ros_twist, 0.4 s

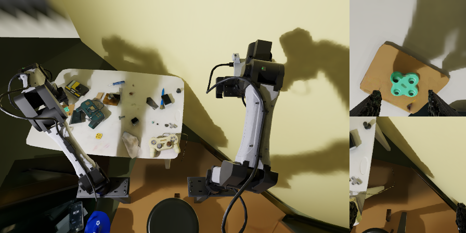R 278 -265 312, 47 3 -88, 1 -100 -3, 94. L 385 494 37, 2 1 -100, 57 -82 0, 46. Camera -137 -45 862, 49 -3 -87, -1 -100 3

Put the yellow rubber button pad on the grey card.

right_twist: {linear: {x: 0.000, y: 0.000, z: 0.000}, angular: {x: 0.00, y: 0.00, z: 0.00}}
right_gripper: {position: 0.094}
left_twist: {linear: {x: -0.010, y: -0.016, z: 0.114}, angular: {x: 0.14, y: -0.23, z: -0.15}}
left_gripper: {position: 0.046}
